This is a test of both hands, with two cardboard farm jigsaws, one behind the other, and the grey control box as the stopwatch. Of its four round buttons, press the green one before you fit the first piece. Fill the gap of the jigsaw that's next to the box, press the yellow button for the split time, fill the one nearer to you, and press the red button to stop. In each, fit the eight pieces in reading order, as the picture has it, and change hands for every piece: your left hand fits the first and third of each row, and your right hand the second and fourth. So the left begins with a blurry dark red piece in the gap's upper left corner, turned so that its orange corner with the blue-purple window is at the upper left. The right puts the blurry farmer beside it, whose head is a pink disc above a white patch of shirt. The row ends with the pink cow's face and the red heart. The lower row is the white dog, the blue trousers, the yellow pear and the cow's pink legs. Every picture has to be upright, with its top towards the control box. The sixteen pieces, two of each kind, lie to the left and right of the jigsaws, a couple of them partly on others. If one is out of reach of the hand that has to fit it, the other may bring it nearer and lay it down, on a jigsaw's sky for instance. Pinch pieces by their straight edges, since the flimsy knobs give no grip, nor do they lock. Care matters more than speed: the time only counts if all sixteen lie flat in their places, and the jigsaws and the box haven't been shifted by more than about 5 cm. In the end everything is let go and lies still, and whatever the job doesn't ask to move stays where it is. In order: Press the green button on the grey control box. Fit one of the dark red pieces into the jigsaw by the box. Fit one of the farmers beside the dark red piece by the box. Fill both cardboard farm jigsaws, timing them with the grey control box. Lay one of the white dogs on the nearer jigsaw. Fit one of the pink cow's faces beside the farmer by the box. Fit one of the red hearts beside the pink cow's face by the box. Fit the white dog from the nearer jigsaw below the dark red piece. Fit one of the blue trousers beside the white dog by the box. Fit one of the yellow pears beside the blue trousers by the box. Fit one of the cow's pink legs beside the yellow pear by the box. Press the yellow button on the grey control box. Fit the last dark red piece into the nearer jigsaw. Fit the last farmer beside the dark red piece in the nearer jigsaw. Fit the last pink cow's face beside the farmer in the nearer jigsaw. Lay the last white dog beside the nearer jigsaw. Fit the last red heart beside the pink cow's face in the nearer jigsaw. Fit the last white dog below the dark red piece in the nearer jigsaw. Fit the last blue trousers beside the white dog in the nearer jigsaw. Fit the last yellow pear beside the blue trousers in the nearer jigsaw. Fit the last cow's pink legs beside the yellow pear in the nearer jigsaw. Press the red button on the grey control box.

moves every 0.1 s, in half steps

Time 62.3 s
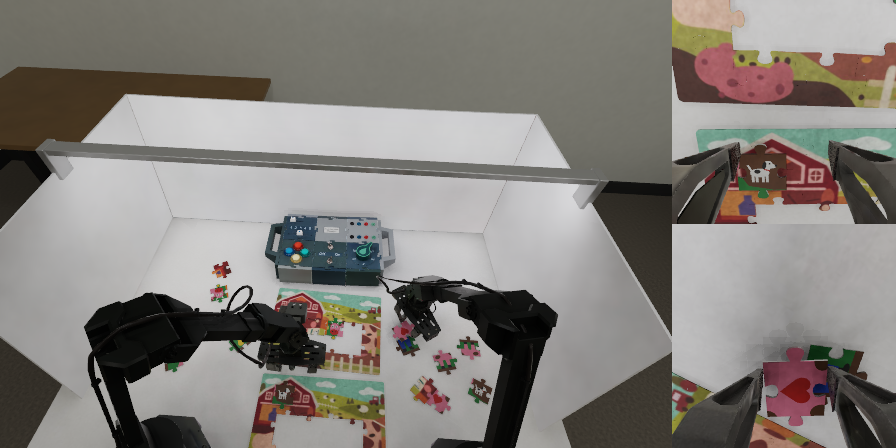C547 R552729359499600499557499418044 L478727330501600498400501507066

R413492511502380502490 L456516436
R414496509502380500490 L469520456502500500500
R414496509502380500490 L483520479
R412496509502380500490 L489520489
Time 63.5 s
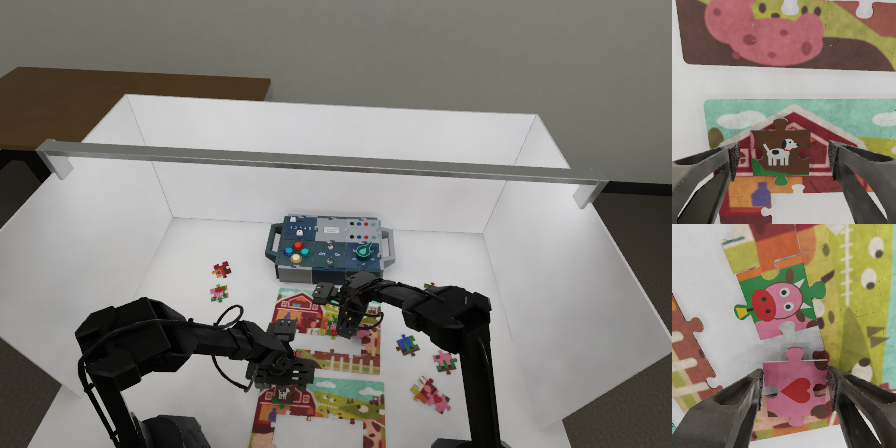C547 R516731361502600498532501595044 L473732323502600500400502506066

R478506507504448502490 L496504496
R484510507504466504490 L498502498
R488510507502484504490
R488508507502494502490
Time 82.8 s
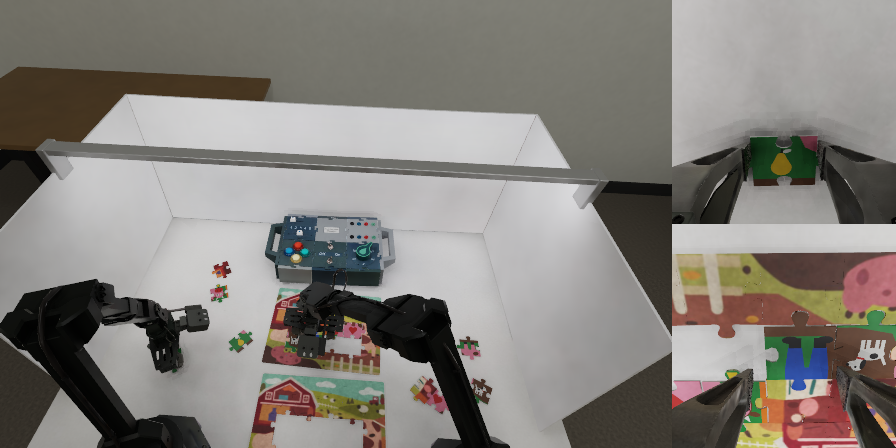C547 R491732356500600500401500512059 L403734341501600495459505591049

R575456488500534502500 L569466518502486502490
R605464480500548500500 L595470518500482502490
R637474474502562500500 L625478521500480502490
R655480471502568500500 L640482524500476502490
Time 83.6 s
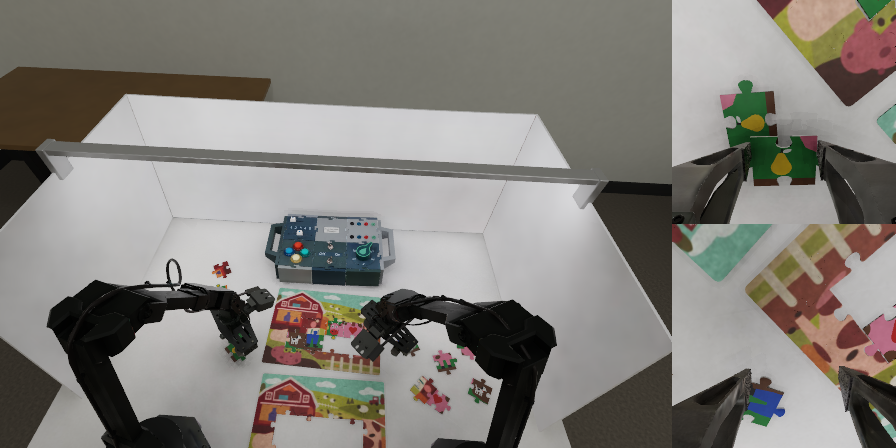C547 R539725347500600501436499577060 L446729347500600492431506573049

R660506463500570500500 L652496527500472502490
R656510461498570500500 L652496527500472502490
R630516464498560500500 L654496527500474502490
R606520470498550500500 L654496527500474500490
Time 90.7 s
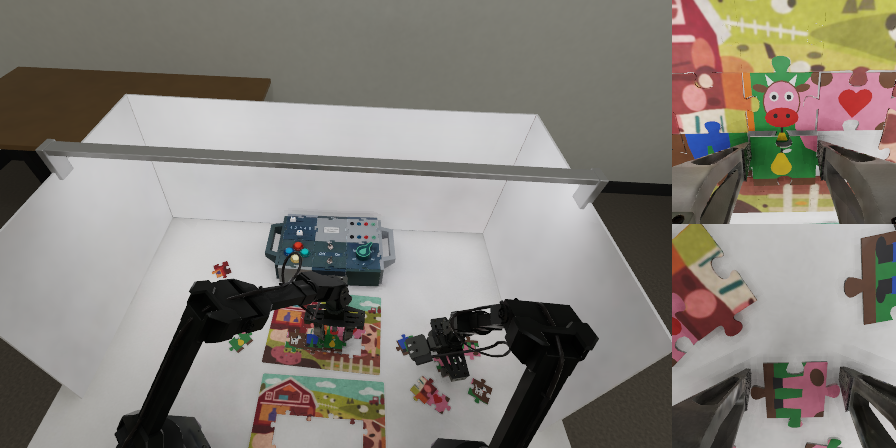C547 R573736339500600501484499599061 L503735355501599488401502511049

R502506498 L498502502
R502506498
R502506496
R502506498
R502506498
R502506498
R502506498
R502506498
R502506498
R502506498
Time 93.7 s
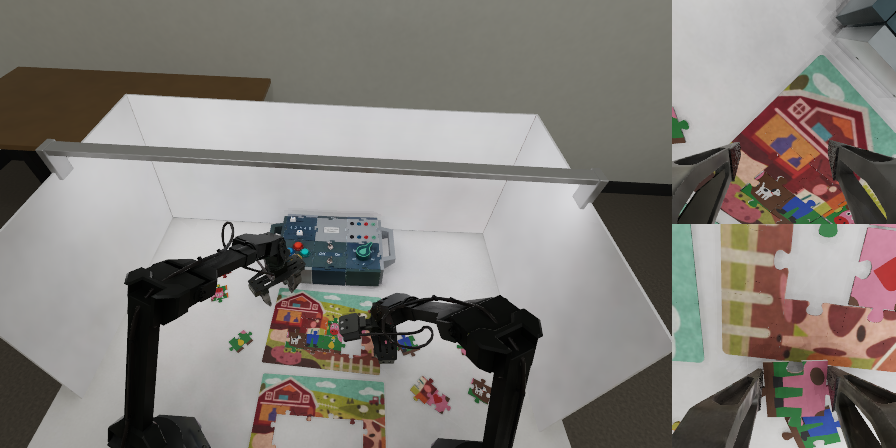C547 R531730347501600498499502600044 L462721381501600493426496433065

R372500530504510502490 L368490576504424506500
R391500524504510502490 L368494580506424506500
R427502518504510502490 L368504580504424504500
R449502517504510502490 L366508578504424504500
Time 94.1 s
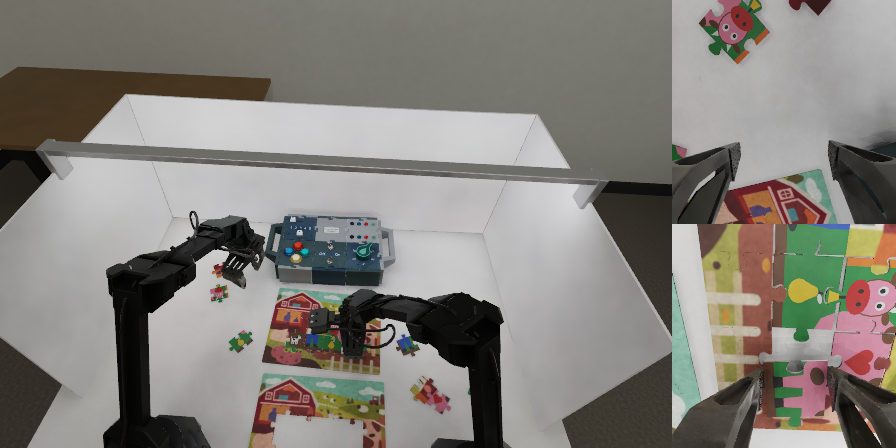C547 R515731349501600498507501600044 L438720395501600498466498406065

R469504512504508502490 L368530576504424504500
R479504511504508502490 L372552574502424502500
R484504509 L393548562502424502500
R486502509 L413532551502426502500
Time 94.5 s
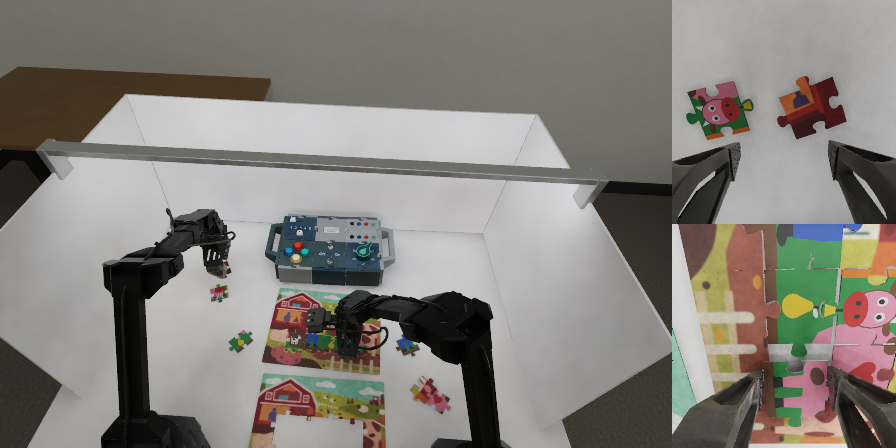C547 R514734350502600498512502599044 L416726407500600501515501401065

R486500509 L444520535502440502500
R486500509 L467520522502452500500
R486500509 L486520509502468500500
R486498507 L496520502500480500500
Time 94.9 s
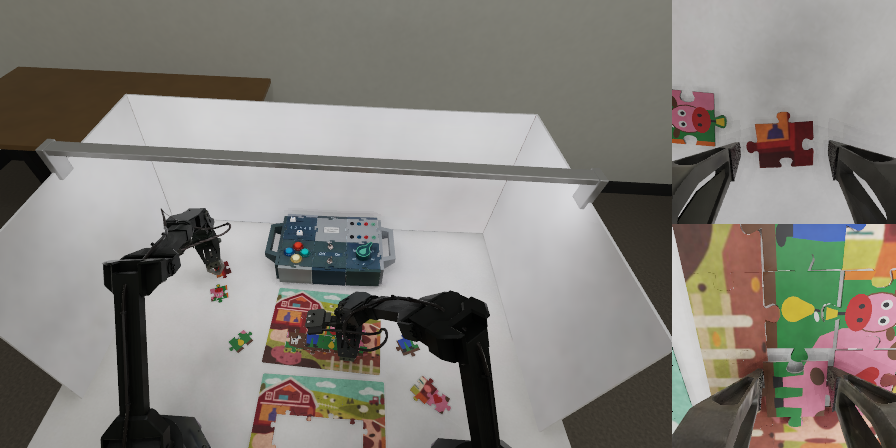C547 R514735350502600498512502599044 L410729411500600502542502409066

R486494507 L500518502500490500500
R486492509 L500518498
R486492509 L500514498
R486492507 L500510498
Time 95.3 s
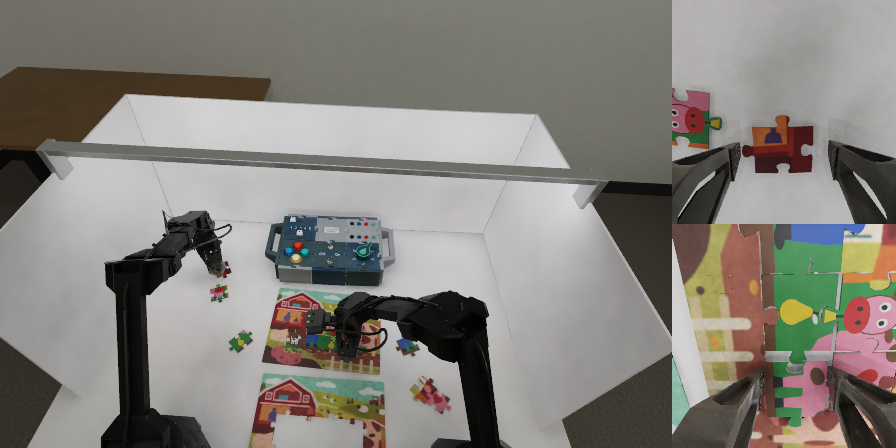C547 R514735350502600499512501599044 L410731411500600503544503410066

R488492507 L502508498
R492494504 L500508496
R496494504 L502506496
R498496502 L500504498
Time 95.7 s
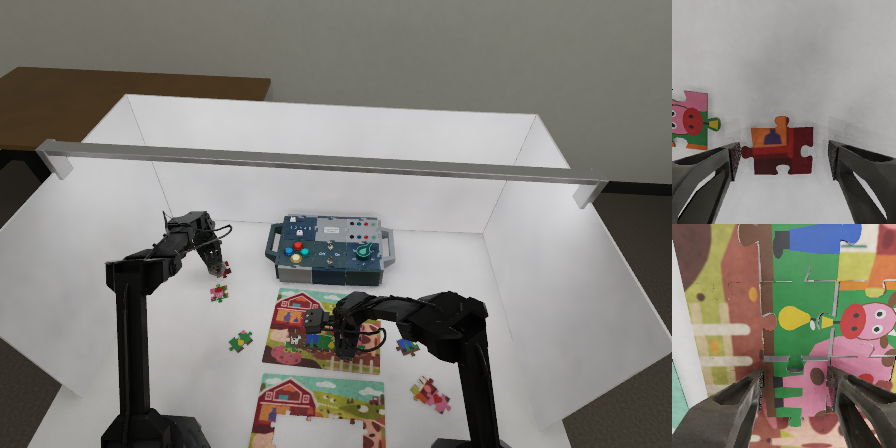C547 R512735351501600500511500599044 L410732411500600503545503411066

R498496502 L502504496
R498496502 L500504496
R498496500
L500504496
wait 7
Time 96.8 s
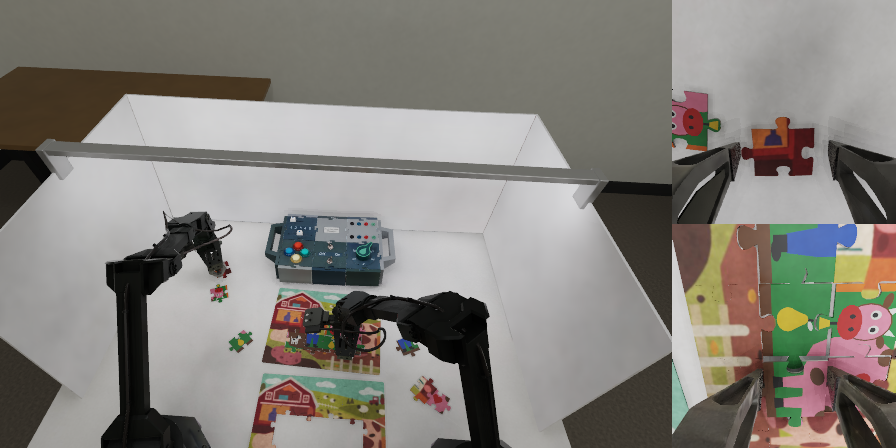C547 R512734351501600500511500599044 L410732411500600502545502411066

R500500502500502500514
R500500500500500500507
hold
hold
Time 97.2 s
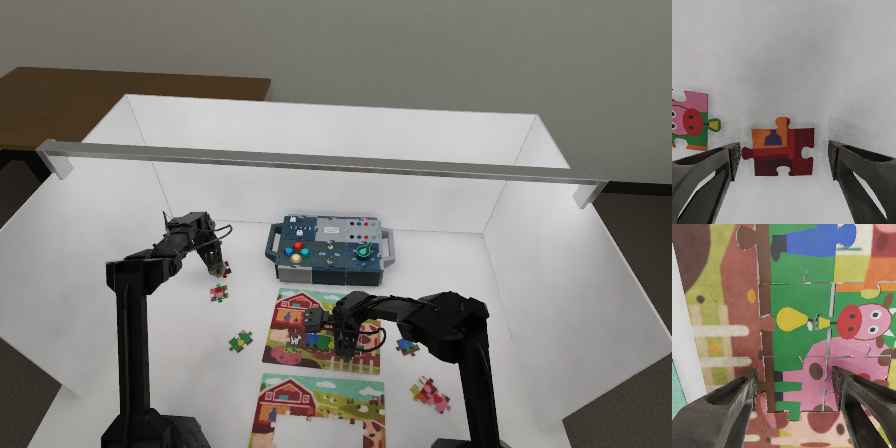C547 R512734351501600500512500599050 L410732411500600502545502411066

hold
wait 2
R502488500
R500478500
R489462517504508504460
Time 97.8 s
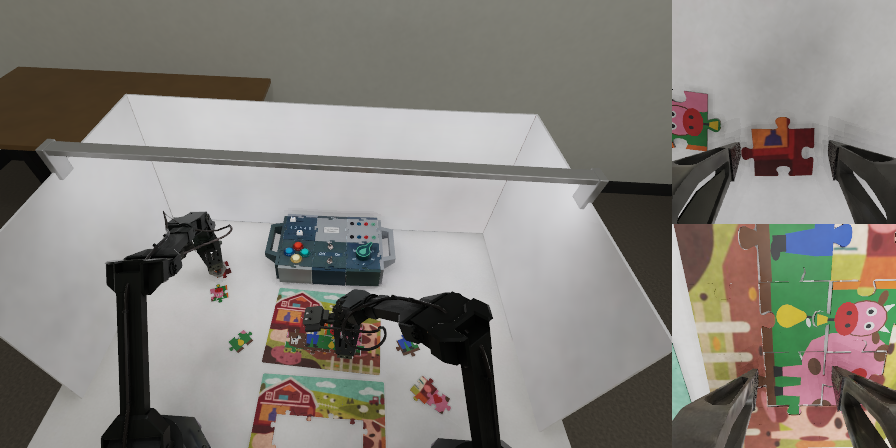C547 R512732351501600500512499599044 L410732411500600502545502411066

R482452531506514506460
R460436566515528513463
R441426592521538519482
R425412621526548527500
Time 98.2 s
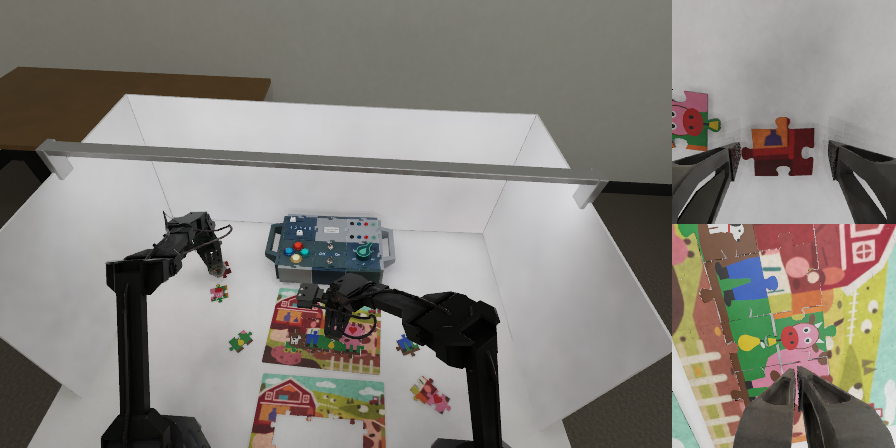C547 R505721362494599510530492595000 L410732411500600502545502411066

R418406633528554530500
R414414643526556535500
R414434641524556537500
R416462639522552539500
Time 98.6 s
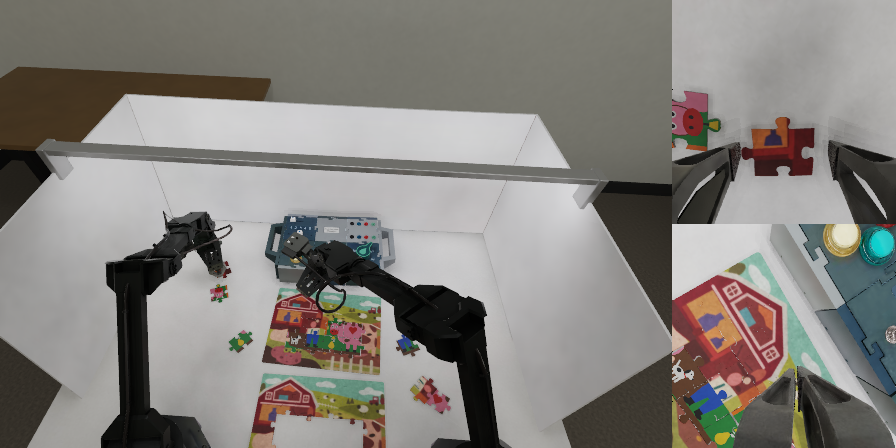C547 R491707383482594528559488580000 L410732411500600502545502411066

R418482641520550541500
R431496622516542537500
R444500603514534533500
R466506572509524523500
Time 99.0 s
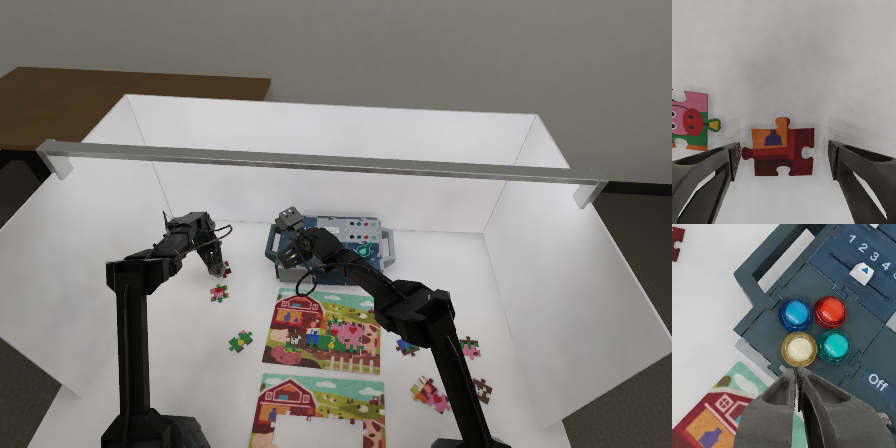C547 R477705403471585544579496561000 L410732411500600502545502411066

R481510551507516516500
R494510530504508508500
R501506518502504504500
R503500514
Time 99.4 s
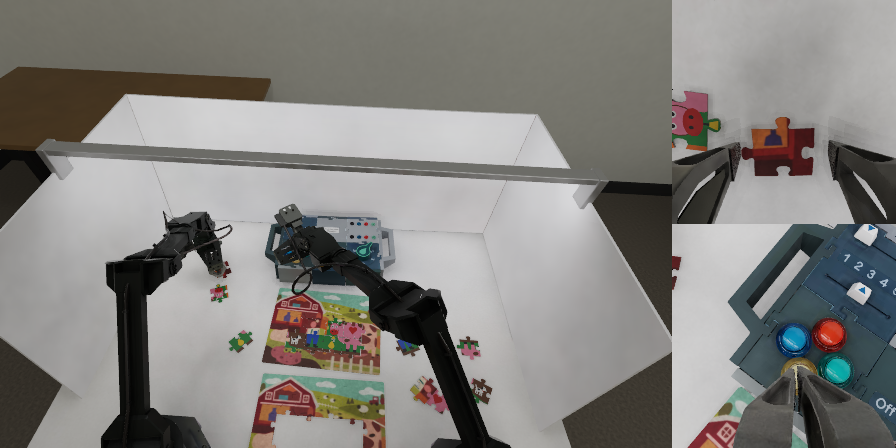C547 R474706408469582547583499556000 L410732411500600502545502411066

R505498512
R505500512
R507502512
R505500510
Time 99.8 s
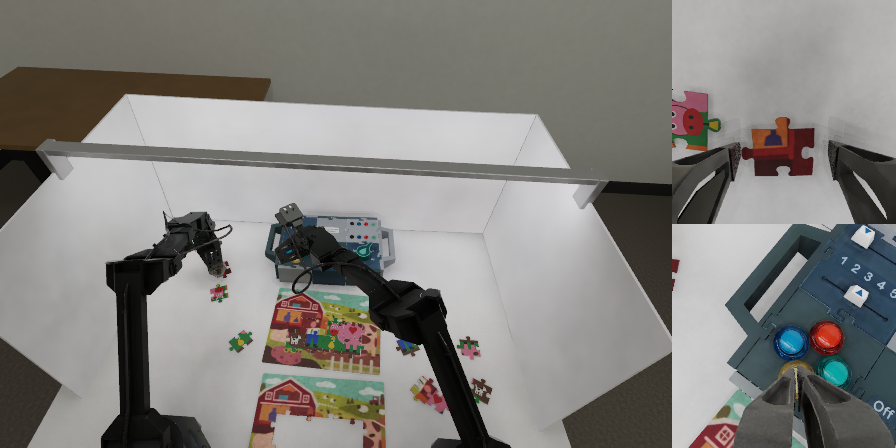C547 R475706409469582548583499556000 L410732411500600502545502411066

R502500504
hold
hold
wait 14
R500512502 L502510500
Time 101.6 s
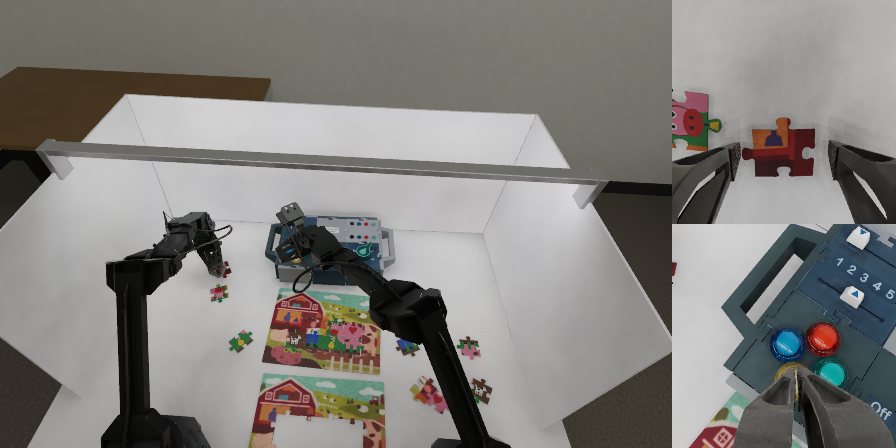C547 R475706409469582548583500555000 L410733411500600502545502411066

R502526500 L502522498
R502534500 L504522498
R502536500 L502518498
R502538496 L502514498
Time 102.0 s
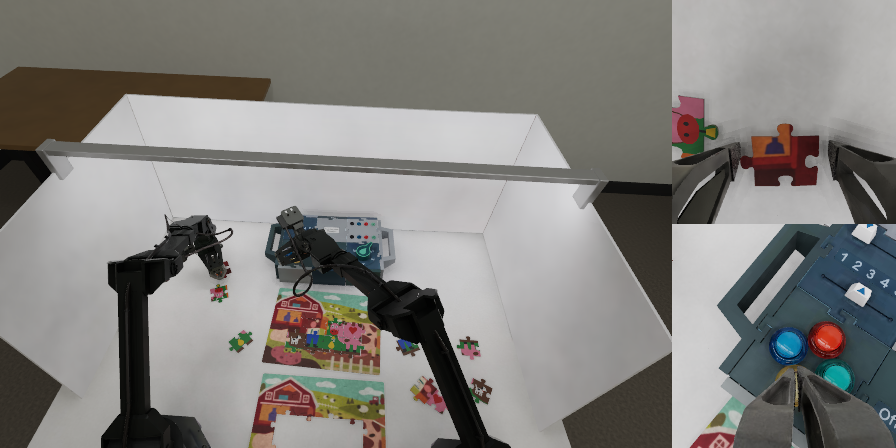C547 R474710410468581549583500555000 L410736411500600502545502411066

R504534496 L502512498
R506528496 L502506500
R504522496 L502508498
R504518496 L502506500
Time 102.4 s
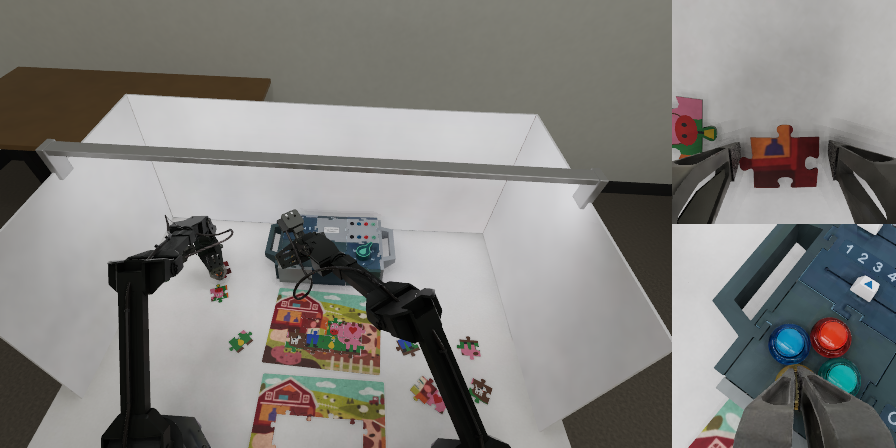C547 R474713410468581549583500555000 L410736411499600503545503411066

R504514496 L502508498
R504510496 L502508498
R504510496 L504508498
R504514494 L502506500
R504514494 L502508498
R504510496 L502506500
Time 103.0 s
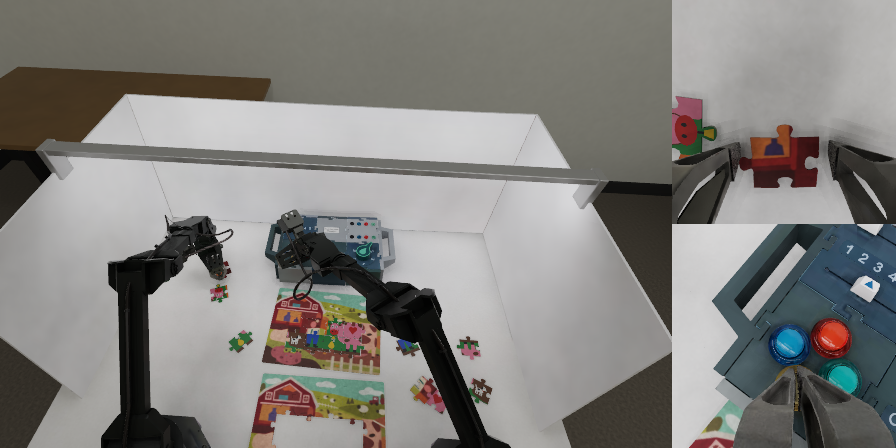C547 R474713410468581549583500555000 L410736411499600503545503411066

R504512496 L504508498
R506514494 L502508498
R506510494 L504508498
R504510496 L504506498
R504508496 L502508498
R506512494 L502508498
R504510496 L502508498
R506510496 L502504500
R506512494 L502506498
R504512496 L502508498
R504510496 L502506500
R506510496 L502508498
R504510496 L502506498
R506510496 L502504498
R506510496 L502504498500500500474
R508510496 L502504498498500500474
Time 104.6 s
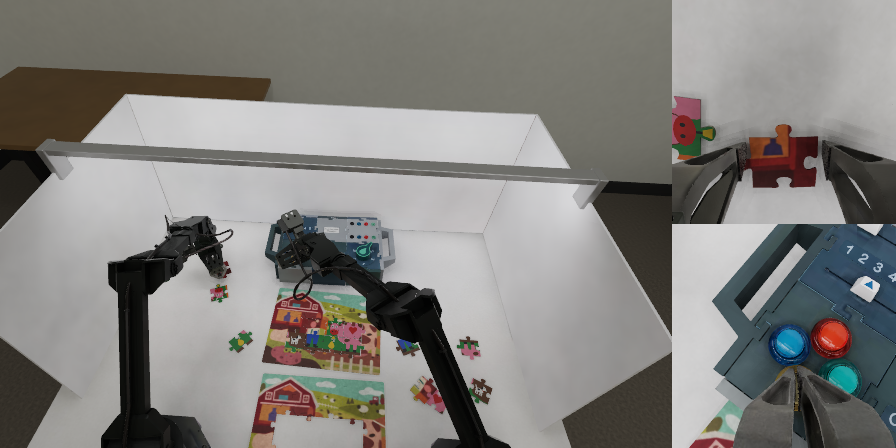C547 R474713410468581549583500555000 L410736411499600503545503411052

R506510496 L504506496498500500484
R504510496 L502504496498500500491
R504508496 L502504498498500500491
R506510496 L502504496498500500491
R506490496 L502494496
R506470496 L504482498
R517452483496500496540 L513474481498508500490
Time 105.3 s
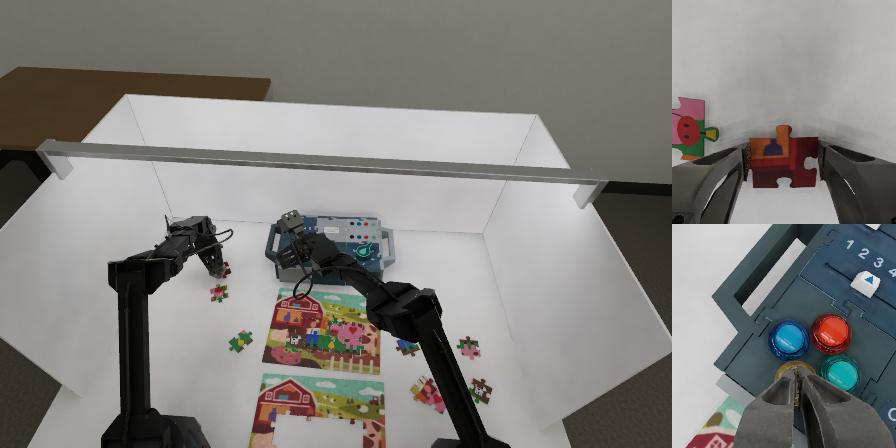C547 R475713409469583547583500555005 L410736410499600502545502411049

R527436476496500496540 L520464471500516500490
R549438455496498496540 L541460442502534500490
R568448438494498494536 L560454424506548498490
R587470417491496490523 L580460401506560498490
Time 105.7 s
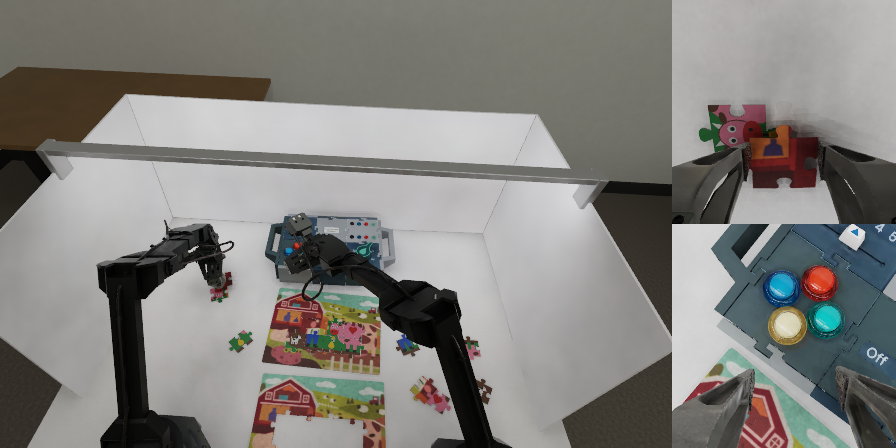C547 R484709398473587541583499556060 L416733397500600499526499403049

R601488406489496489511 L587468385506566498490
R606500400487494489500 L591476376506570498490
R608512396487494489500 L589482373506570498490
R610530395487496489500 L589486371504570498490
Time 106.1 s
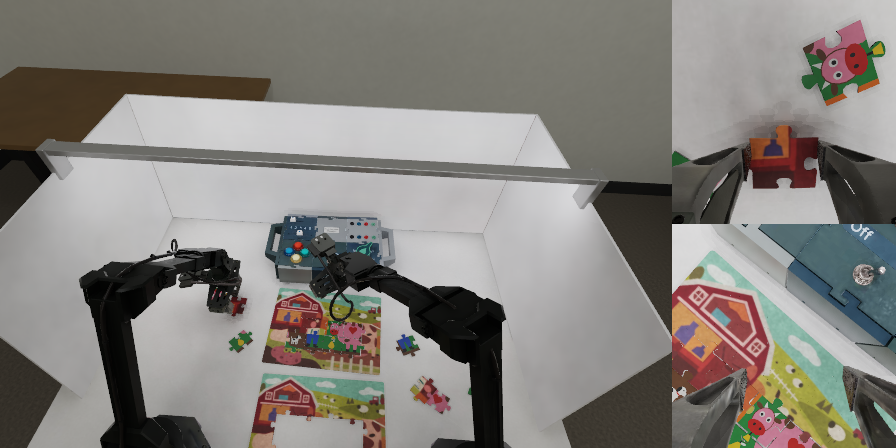C547 R503713380479593531581498559066 L431730376501600500483500401049

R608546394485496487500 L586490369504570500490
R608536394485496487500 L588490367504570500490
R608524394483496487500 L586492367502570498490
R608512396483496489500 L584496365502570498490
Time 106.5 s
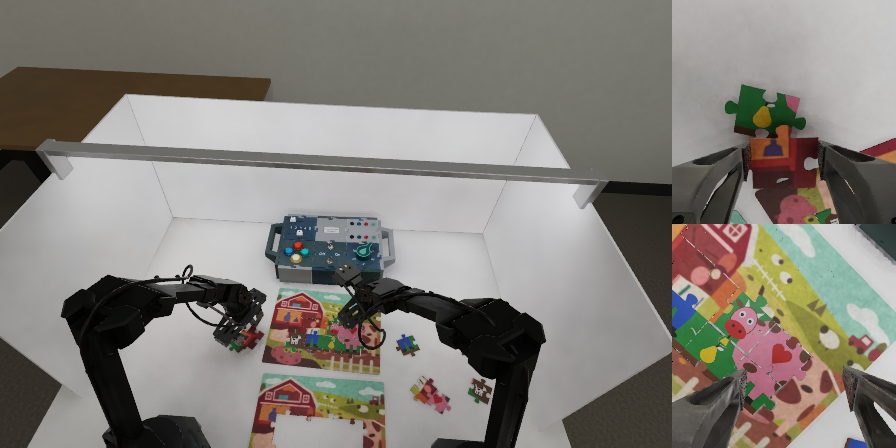C547 R521719361486597521579498562066 L446729352501600500444501417049

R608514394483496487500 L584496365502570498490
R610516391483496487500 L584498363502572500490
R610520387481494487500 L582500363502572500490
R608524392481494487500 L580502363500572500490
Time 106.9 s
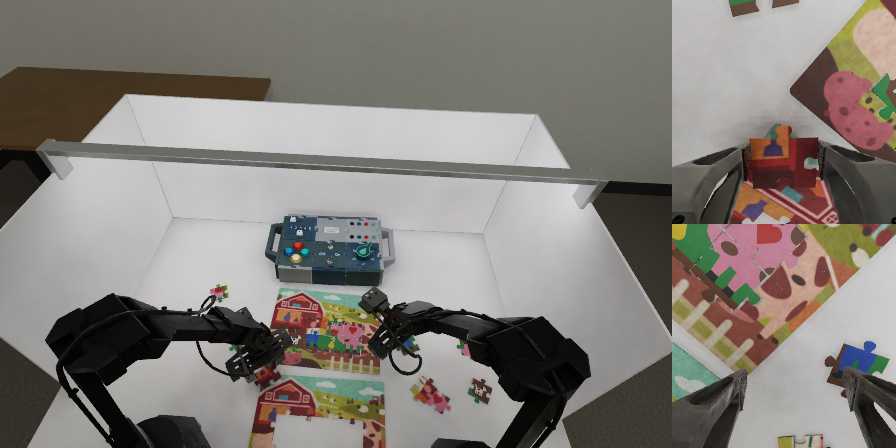C547 R540722342493599510577499564066 L461729329502600501415502448049

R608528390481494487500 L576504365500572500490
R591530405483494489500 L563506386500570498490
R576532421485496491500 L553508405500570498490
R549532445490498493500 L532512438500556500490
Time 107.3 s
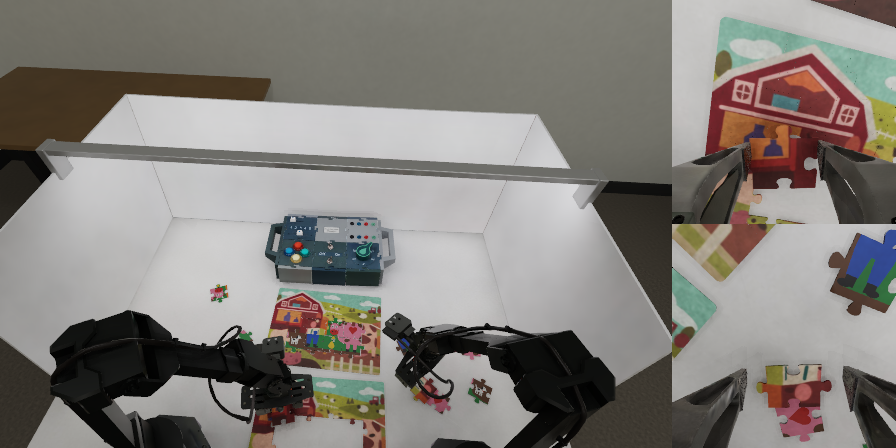C547 R555727328499600502575499566066 L473730310503600500401503487049

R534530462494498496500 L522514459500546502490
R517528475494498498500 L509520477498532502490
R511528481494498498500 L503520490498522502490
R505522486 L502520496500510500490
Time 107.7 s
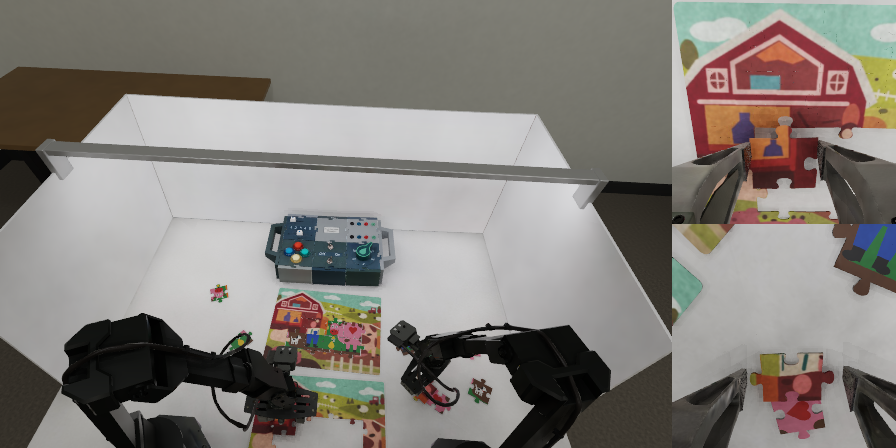C547 R558730325500600501575499566066 L475732306502600499400502505049

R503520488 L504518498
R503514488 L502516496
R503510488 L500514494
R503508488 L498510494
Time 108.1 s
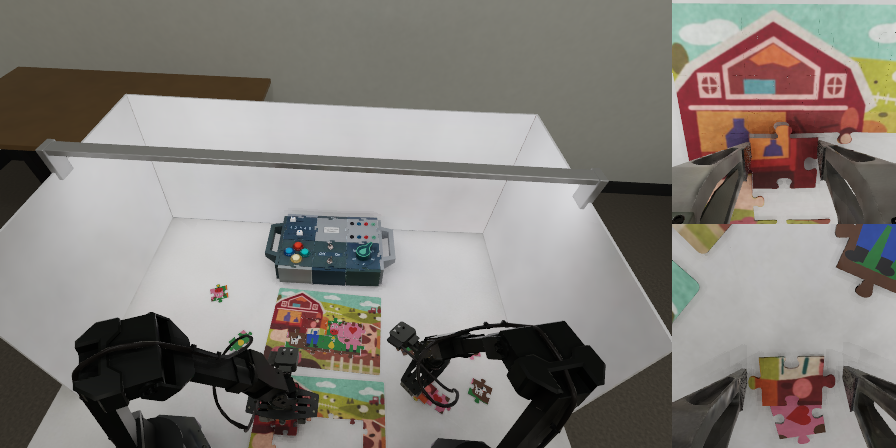C547 R558731325500600501575499566066 L476734307503600500400503506049

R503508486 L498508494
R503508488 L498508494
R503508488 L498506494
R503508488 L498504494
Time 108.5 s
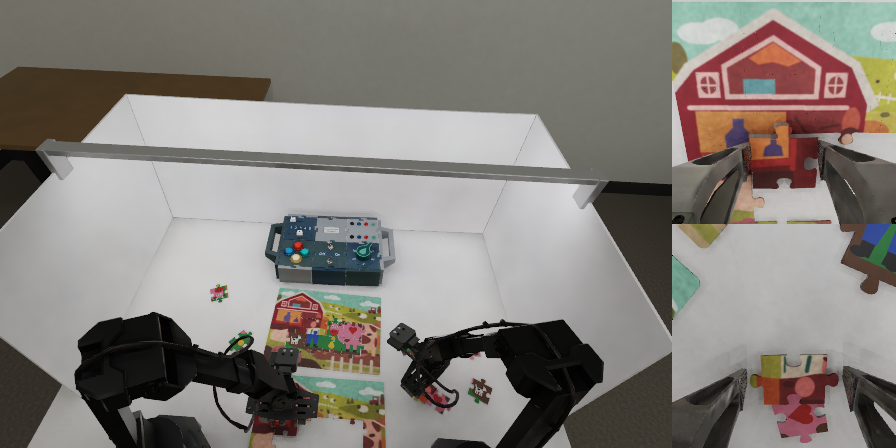C547 R558732324500600500575500567066 L476734306503600500400503506049

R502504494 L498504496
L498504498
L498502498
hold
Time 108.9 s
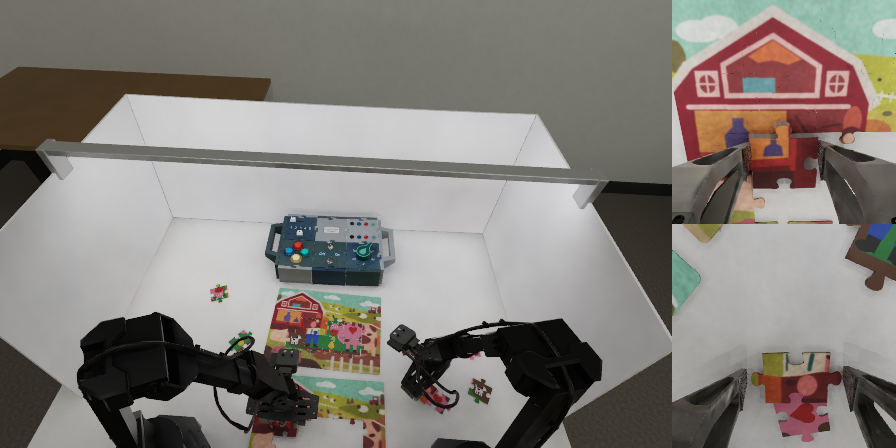C547 R558732324501600499574500567066 L476735306502600500400502507049

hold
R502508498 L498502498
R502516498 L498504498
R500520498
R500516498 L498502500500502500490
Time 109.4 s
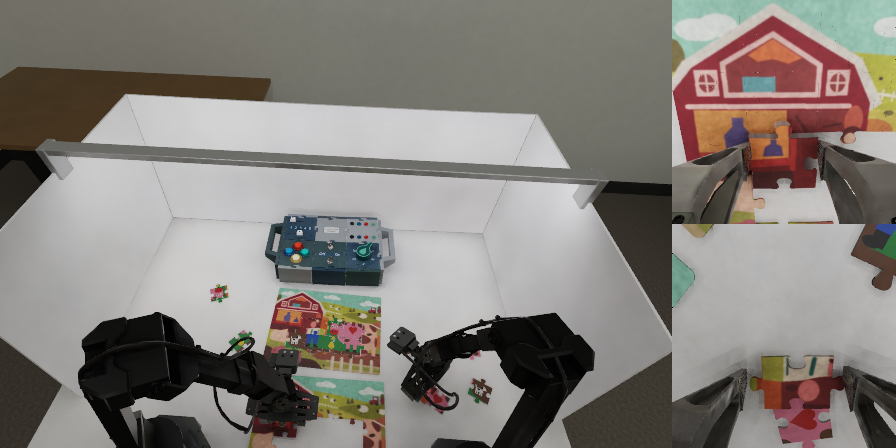C547 R558734323501600499574500567066 L476735306502600500400502507049

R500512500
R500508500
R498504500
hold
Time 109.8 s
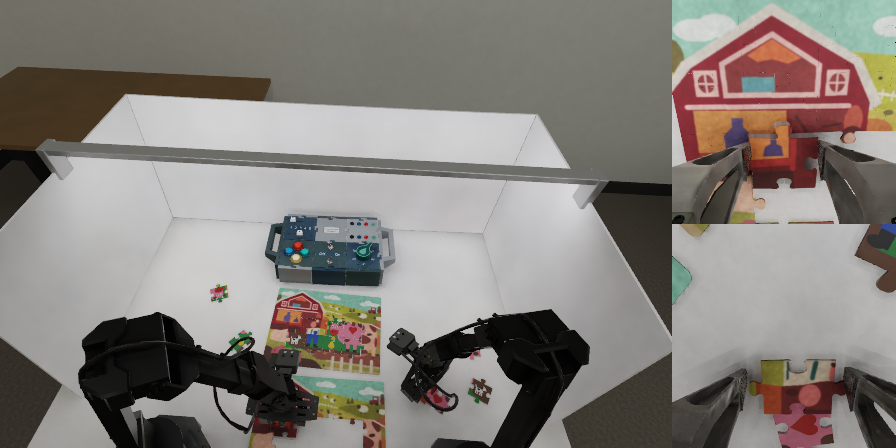C547 R558736323501600499574500567066 L476735306502600500400502508049

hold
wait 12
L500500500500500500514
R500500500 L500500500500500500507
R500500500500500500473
